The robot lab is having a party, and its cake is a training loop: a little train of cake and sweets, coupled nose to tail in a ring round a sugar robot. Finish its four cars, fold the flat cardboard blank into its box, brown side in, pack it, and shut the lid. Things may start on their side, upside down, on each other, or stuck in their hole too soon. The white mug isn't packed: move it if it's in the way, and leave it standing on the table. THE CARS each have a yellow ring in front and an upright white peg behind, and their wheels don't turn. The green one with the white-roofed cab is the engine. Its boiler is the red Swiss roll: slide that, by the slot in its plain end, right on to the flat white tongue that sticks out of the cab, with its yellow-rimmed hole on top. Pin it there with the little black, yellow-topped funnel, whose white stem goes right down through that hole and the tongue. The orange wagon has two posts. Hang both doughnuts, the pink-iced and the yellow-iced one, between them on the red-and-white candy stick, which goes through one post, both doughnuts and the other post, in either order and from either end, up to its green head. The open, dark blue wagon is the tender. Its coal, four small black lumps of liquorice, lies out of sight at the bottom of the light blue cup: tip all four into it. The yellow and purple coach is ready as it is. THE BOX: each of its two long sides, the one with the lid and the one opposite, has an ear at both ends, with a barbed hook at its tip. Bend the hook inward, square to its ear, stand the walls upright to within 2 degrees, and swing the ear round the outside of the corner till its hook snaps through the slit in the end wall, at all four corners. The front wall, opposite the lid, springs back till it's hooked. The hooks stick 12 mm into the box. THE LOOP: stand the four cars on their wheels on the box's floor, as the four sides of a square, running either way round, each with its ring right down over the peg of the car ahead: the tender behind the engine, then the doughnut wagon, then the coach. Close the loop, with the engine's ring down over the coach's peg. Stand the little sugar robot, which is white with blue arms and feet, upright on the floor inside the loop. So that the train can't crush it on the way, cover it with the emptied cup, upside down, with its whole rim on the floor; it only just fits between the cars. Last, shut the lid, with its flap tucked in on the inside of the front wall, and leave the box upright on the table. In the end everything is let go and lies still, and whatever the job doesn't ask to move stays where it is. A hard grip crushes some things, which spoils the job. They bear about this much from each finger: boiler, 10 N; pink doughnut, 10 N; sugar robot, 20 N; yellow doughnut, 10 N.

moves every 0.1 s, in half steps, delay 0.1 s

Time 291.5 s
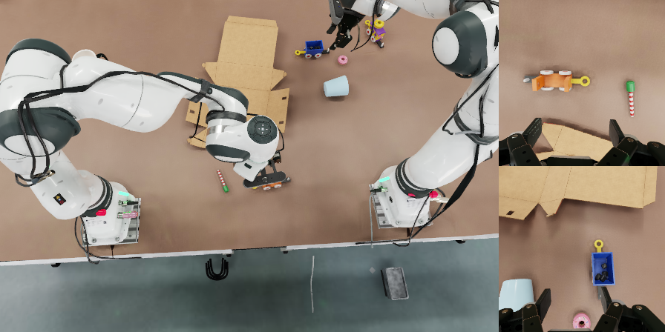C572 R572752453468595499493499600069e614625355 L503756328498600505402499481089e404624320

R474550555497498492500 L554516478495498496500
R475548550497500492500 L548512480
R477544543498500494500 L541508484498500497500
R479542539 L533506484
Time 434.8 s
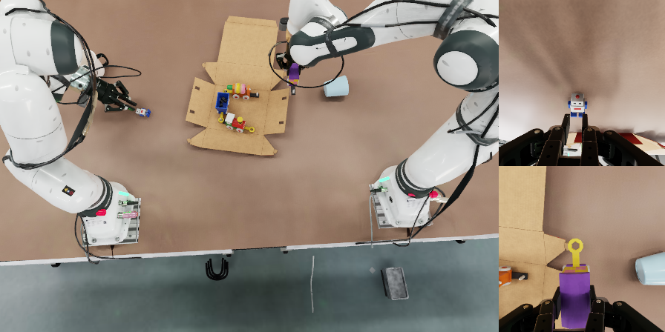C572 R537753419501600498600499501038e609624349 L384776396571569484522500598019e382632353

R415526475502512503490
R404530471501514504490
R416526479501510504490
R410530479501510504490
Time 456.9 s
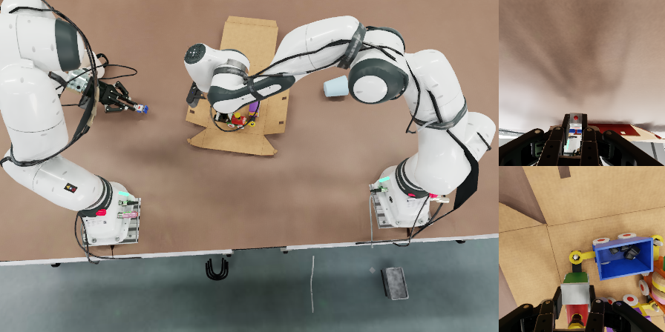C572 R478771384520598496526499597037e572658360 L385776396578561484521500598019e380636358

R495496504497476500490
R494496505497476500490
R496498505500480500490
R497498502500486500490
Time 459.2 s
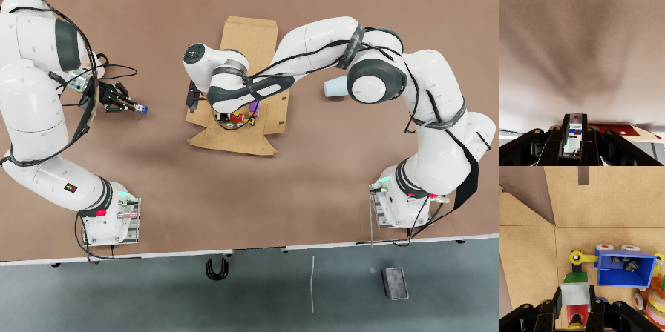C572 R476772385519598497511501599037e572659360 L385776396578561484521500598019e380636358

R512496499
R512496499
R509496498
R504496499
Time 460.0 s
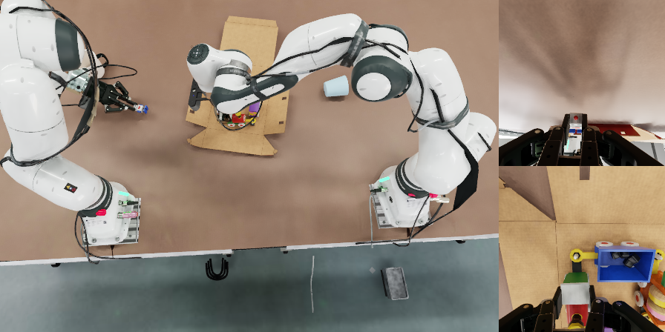C572 R478771384517598498511501599037e573656360 L385776396578561484521500598019e380636358

hold
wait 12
R500504500501500504490
R502506499499500508490
R503508498500500513490
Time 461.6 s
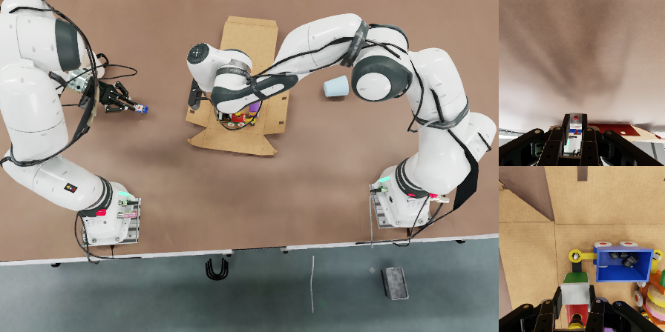C572 R477771385516599498511500599037e574656360 L385776396578561484521500598019e380636358

R510508497501500514490
R519506495501500514490
R524502494501500514490
R527504492501500514490
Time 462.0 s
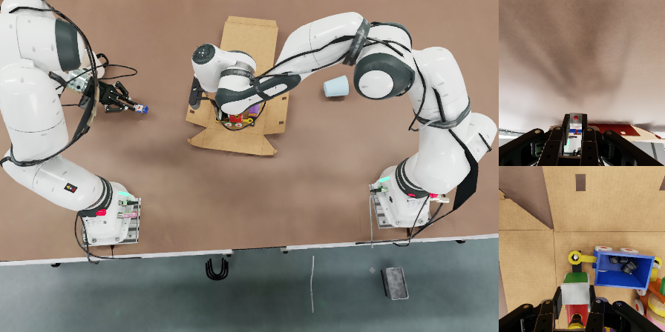C572 R475773386509600499512500599037e575655361 L385776396578561484521500598019e380636358

R528506491499500516490
R528506491499500511490
R528506491499500506490
R527506489
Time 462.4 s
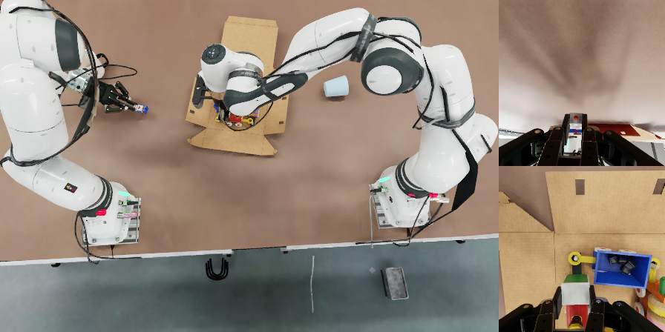C572 R475772386502600499512500599037e578651361 L385776396578561484521500598019e380636358

R524506489
R521506488
R517506492
R512504493
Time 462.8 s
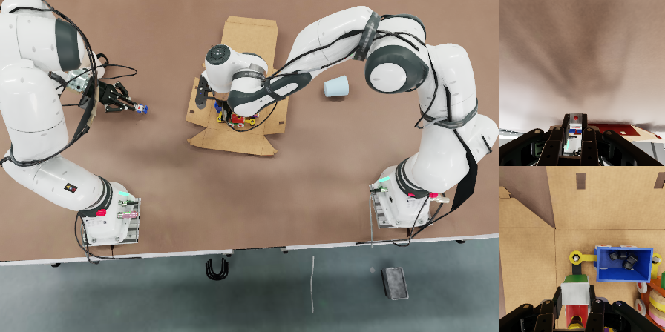C572 R477773385501600499512501599037e580650361 L385776396578561484521500598019e380636358

R508504497
R503504498
R502504499
R499504498
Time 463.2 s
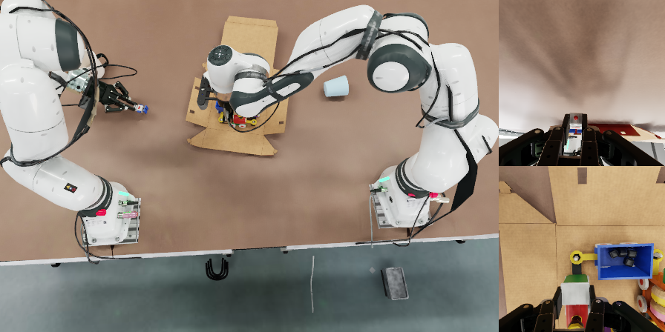C572 R479773385501600499511501599037e580649361 L385776396578561484521500598019e380636358

R500504500
R500504500
R500504500
R500504500
R500504500
R500504500
R500504500
R500504500499500498514
R500504500499500498511
R500504500499500498511
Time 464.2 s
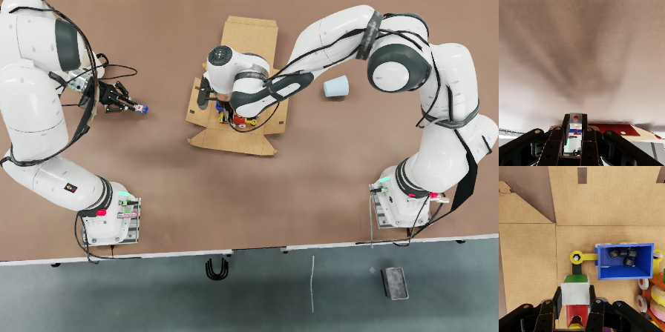C572 R479773385502600499512501599039e580649361 L385776396578561484521500598019e380636358

R496502501500500500507
R486494505
R483488508
R482486509
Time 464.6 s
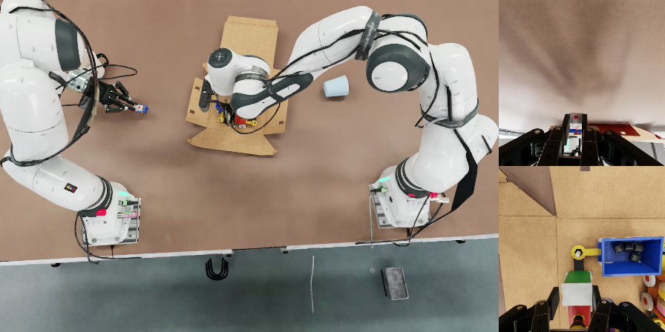C572 R481775384504600498512501599048e580649362 L385776396578561484521500598019e380636358

R483488508
R488492504
R493496501
R496498498
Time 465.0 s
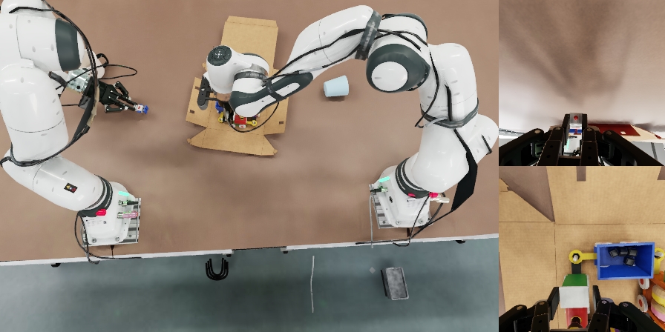C572 R479773385502600499512501599048e580649362 L385776396578561484521500598019e380636358

R499472498
R499446498
R503420500
R510402500
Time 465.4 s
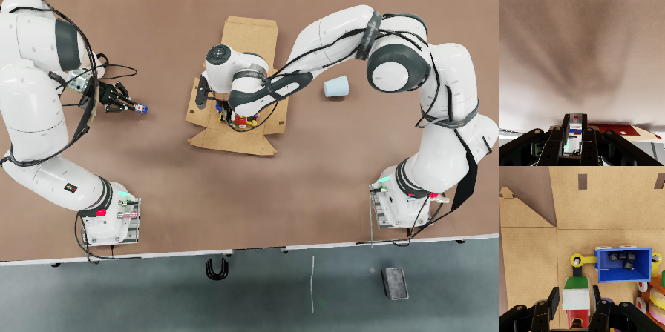C572 R477771385501600500511500599048e580648361 L385776396578561484521500598019e380636358

R516422498
R521448494495502496500
R520478490492502496500
R520494487490502497500
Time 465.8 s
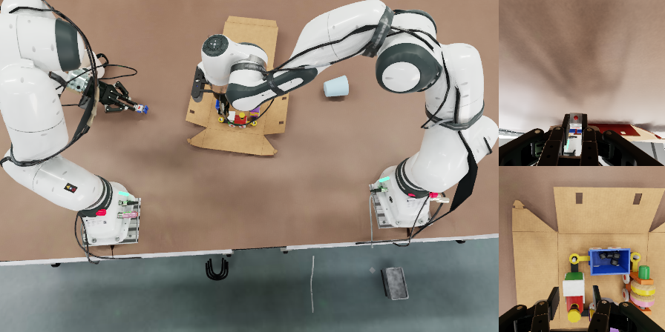C572 R476760386500600503511497599048e583644359 L385776396578561484521500598019e380636358

R520500487490502497500
R519500485490502497500
R517498487492500496500
R513496490494498499500
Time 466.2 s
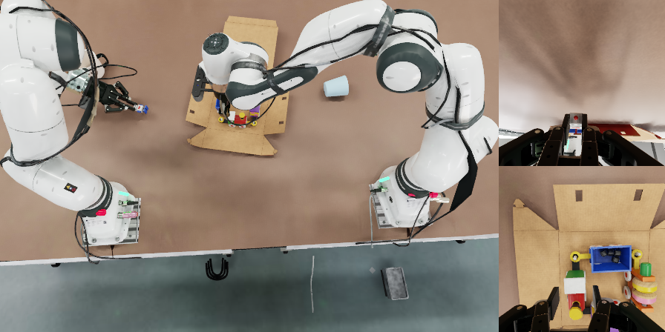C572 R477760386501600501513499599048e583644359 L385776396578561484521500598019e380636358

R508494494
R506494498
R504494499
R503496500
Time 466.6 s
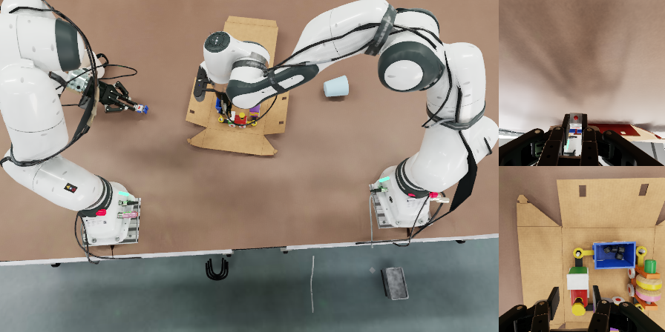C572 R478760385502600498512501599048e584644359 L385776396578561484521500598019e380636358

hold
hold
R497502502
R495502504
